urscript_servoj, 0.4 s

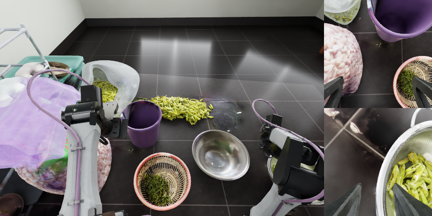R joints -24 102 64 -30 26 22, 328 -455 87, 13 -54 -83, -80 -56 24, 43. L joints 12 75 91 -79 7 11, 278 270 306, 47 -2 -88, -1 -100 2, 90. Camera -104 69 820, 70 2 -71, 2 -100 -1
servoj([-0.4142, 1.7843, 1.1187, -0.5200, 0.4603, 0.3893]) # right
rq_move(133) # right
servoj([0.2166, 1.3100, 1.5892, -1.3778, 0.1196, 0.1895]) # left
rq_move(0) # left

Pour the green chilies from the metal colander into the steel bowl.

servoj([-0.4380, 1.8144, 1.0629, -0.4120, 0.4390, 0.3614]) # right
rq_move(136) # right
